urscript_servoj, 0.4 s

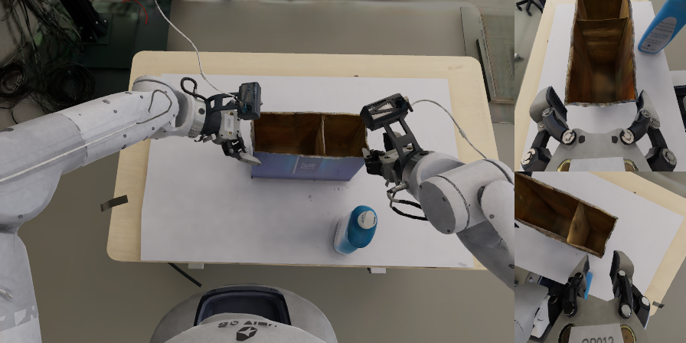R joints -43 -21 48 -126 -19 25 73, 442 -228 211, 58 22 -79, 39 -92 3, 38. L joints 171 75 -125 -67 10 -38 30, 497 -9 139, 2 -85 -52, -100 -2 0, 125. Camera 175 -7 882, 31 1 -95, 3 -100 0
servoj([-0.7425, -0.3683, 0.8376, -2.1943, -0.3246, 0.4417, 1.2687]) # right
rq_move(177) # right
servoj([2.9871, 1.3141, -2.1866, -1.1673, 0.1671, -0.6587, 0.5218]) # left
rq_move(2) # left

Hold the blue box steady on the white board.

servoj([-0.7560, -0.1905, 0.9334, -2.1876, -0.0273, -0.1171, 1.2970]) # right
rq_move(133) # right
servoj([3.0473, 1.3453, -2.1101, -1.1028, 0.1777, -0.6409, 0.7312]) # left
rq_move(35) # left
